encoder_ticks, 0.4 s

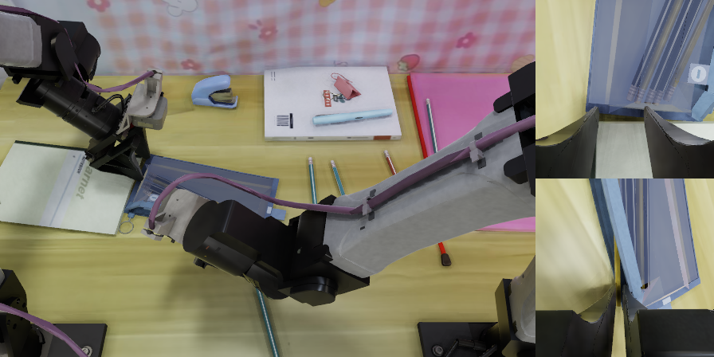R joints 80 101 44 9 32 -7, 161 39 20, 63 46 -63, 78 -42 47, 6. L joints -6 103 60 -47 40 89, 292 197 23, -6 -64 -76, -100 10 0, 42. Camera -141 -5 590, 58 0 -82, 0 -100 0
2954,3192,2548,2150,2417,1968,6,1979,3220,2736,1515,2504,3065,42

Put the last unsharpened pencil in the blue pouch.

2951,3217,2560,2144,2407,1973,0,1967,3240,2707,1514,2473,3060,42
